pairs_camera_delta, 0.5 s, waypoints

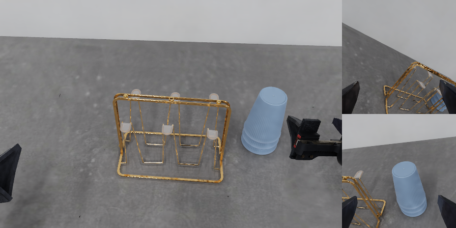R 235 15 526, -24 -42 88, 96 5 29, 88. L -255 65 479, 33 -62 71, 79 -23 -57, 88. Camera 604, 0 -69 -72

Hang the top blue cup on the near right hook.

R: position x=-18 y=-56 z=+105 rotation rx=-15.7 ry=+7.6 rz=-16.2
